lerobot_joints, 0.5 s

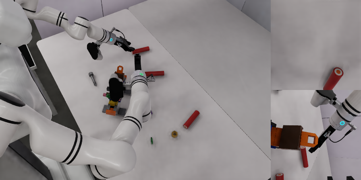R joints 38 96 -127 -67 -49 -24 4, 459 32 206, 45 82 -36, 17 31 93, 28. L joints -38 -98 133 62 172 38 -64, 540 234 70, 71 1 -70, 4 100 6, 38. Camera 115 -540 935, 29 50 -82, 86 -51 0
{"right_j1.pos": 37.8, "right_j2.pos": 96.5, "right_j3.pos": -127.4, "right_j4.pos": -67.4, "right_j5.pos": -49.2, "right_j6.pos": -24.3, "right_j7.pos": 3.8, "right_grip.pos": 44, "left_j1.pos": -38.3, "left_j2.pos": -98.5, "left_j3.pos": 132.8, "left_j4.pos": 62.4, "left_j5.pos": 171.7, "left_j6.pos": 37.9, "left_j7.pos": -63.8, "left_grip.pos": 60}

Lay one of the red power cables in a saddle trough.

{"right_j1.pos": 37.8, "right_j2.pos": 96.5, "right_j3.pos": -127.4, "right_j4.pos": -67.4, "right_j5.pos": -49.2, "right_j6.pos": -24.3, "right_j7.pos": 3.8, "right_grip.pos": 43, "left_j1.pos": -42.5, "left_j2.pos": -105.5, "left_j3.pos": 132.4, "left_j4.pos": 39.1, "left_j5.pos": 174.5, "left_j6.pos": 19.9, "left_j7.pos": -64.3, "left_grip.pos": 58}
